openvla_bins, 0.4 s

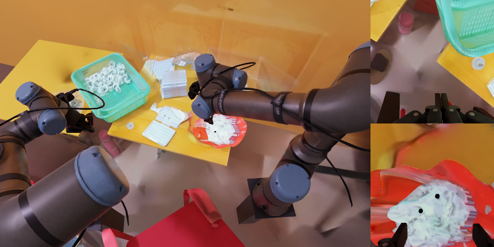R 140 -33 1031, 22 60 77, 48 -75 45, 87. L -410 26 968, 29 39 88, 87 -49 -7, 4. Camera 964, -1 -52 -86

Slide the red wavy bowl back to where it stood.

210 161 112 141 96 133 254 128 128 128 128 128 128 12
